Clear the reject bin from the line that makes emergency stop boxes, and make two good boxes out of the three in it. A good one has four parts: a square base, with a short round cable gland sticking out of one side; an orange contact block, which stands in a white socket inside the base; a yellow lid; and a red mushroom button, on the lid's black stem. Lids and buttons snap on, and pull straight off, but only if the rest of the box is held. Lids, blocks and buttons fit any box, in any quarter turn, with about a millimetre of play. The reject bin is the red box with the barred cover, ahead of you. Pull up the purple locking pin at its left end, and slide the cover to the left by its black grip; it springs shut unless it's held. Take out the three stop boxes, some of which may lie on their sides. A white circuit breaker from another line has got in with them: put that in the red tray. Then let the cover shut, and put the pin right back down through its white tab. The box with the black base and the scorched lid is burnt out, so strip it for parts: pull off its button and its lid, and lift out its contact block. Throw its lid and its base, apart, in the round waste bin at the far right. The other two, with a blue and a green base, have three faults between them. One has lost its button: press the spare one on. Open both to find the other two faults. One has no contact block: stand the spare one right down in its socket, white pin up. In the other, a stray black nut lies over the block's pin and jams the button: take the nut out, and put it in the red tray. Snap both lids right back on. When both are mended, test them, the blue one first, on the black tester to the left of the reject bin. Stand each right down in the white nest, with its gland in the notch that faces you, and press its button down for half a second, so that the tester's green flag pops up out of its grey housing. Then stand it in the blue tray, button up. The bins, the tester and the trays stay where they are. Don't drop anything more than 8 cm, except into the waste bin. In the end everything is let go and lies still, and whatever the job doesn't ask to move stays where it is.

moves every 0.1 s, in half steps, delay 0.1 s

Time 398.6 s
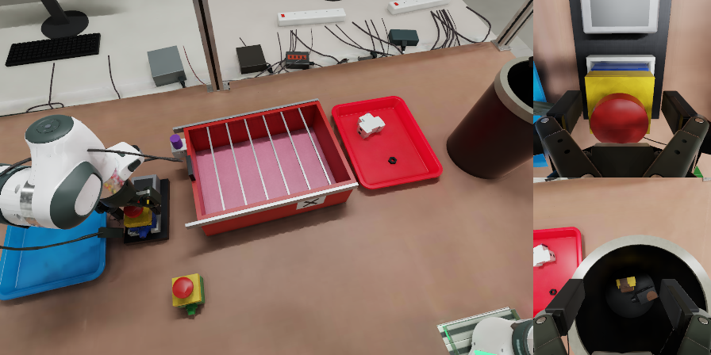C560 R664618394493586551599502511082e711581249 L414685324501600501599499515083e400543230

R506458499 L497448497
R508474502 L499432496
R508490502 L499422494
R508496502 L499420494
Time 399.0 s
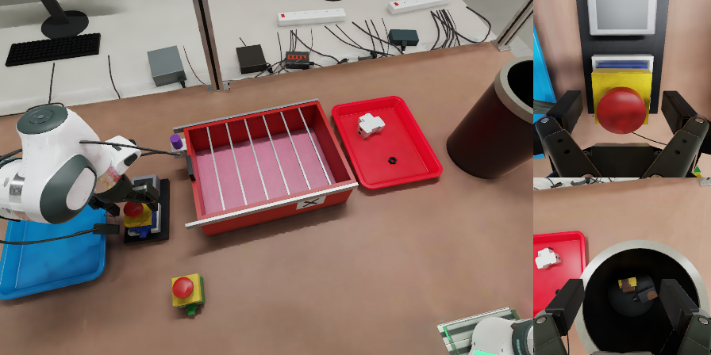C560 R664613394492585551599502511082e711580249 L414678325500600501599500515083e398542228

R508498502497500495500 L500444492
R508496502 L499454494
R506496501 L499464494
R504496501 L499476494
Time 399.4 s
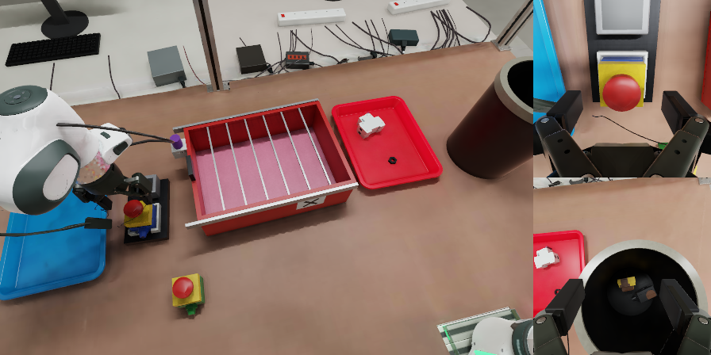C560 R664613394493586550599502511082e710579250 L414669324500600501599499516083e395538223

L501486496
L501492496
L501498496
L501498496498546500460
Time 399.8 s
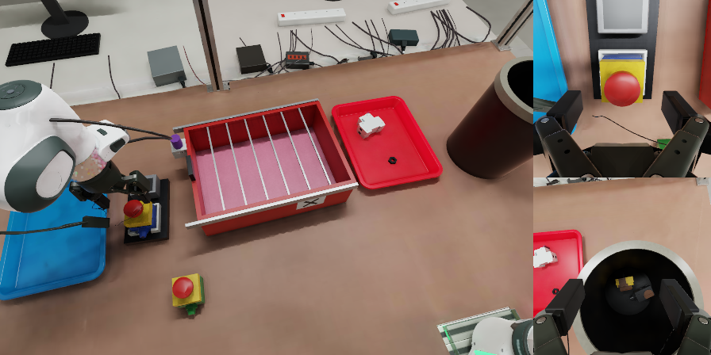C560 R665612394494586550599500511082e710578250 L414667324500600501599499516083e394538222

L501498496498590500460
L502498499498626500460
L502498499498640500460
L500496500498646500460
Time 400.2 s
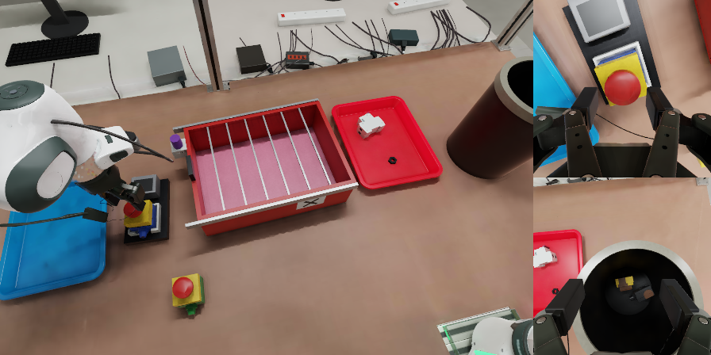C560 R665612394494586550599500511082e710578250 L414667324500600500596500472047e394538222

L498496500499648498460
L498496500499650498474
L498496500499650498488
L500496500500606498500
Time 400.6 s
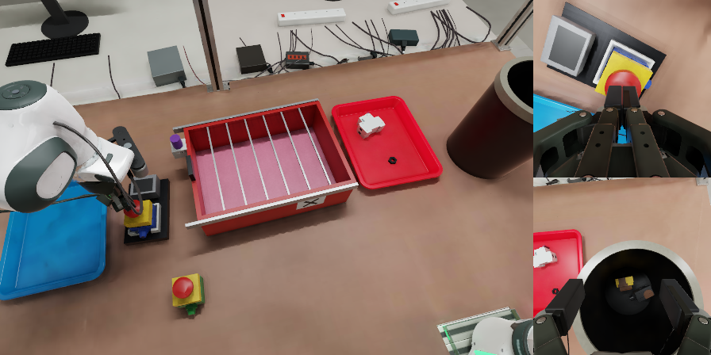C560 R665612394494586550599500511082e710578250 L414667324499600499549500413000e393538223

L500496498500560498500
L500496498500528498500
L500498498500514498500
L500498498500510498500
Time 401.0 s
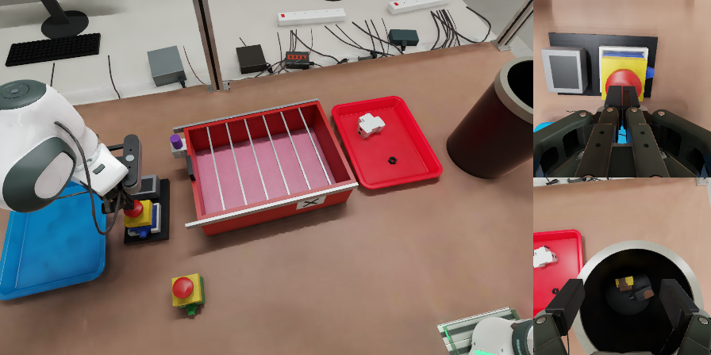C560 R665612394494586550599500511082e710578250 L414666324499600499519499402000e393537223

L499498498500506498500
L498504500
L498512500
L499522498
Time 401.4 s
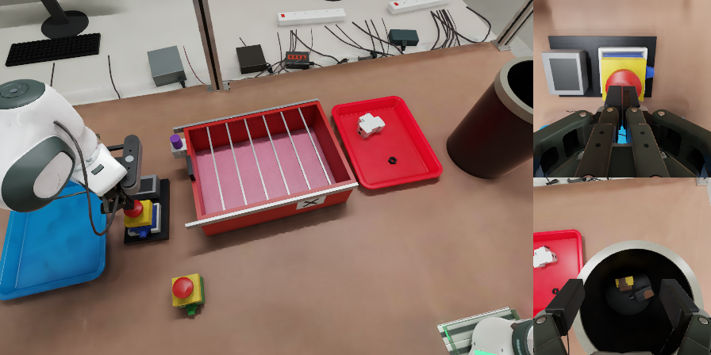C560 R665612394494586550599500511082e710578250 L414666324500600499516499401000e392537223

L500528498
L500532498
L502536500
L501538502
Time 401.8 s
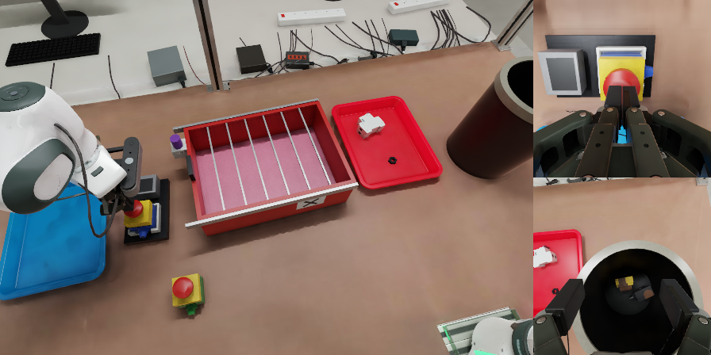C560 R665612394494586550599500511082e710578250 L414668323500600499516499401000e392537223

L503534505
L503528505
L503522505
L503520505
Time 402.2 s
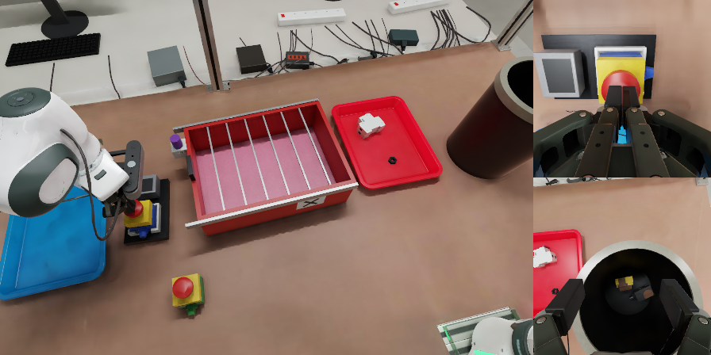C560 R665612394495586550599500511082e710578250 L414670323499600499515499401000e393538224

L503518505
L503520505
L501520502
L501520502
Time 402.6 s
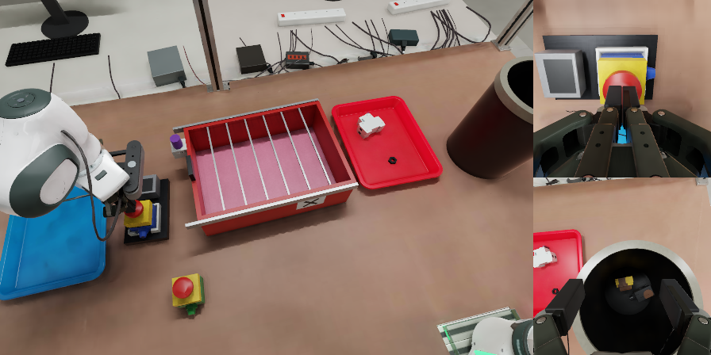C560 R665612394494586550599500511082e710578250 L414670324499600500515500401000e393538224

L502518500
L502516500
L502514500
L502514500
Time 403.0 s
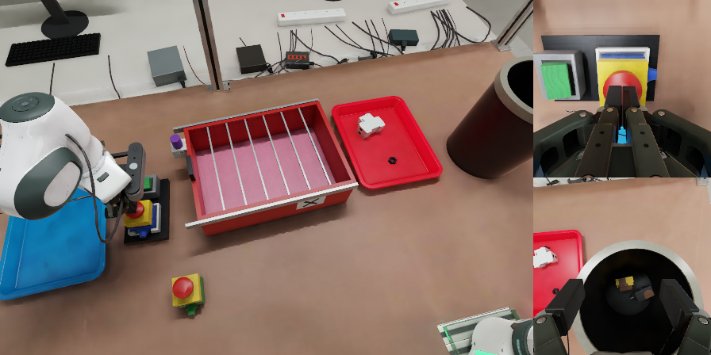C560 R665612394494586550599501511082e710579250 L414672324499600500515500401000e393539225

L502514500
L502514500
L502514500
L502514499
L502514499
L502514499
L502514499
L502514499
L502514499
L502514499
L502514499
L502514499
L502514499
L502500499
L502488499
L504474499
L504460499
L502464499499500487540
